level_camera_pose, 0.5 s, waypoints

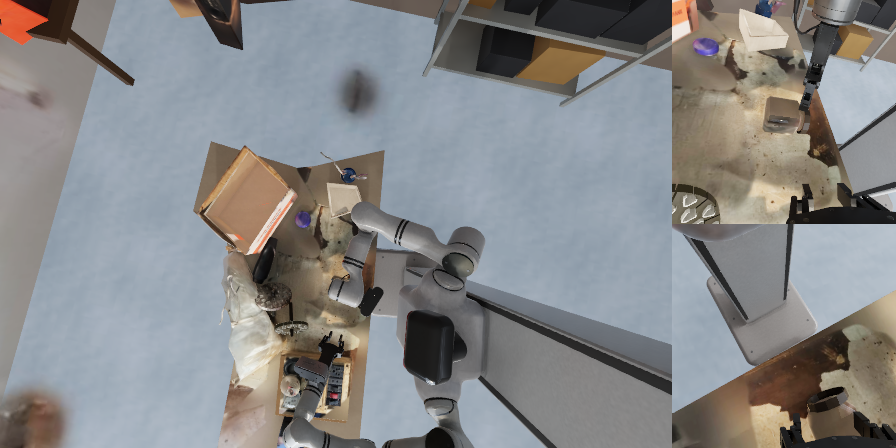R 59 1055 -181, 12 99 -12, -54 -4 -84, 63. L -2 1014 -361, 33 79 52, 94 -26 -21, 35. Camera 1155, 0 100 5, 100 0 0
R515764205512599488446496416063 L499753160533579552594474479035

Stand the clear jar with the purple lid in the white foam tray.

R516767198501600500478500402064
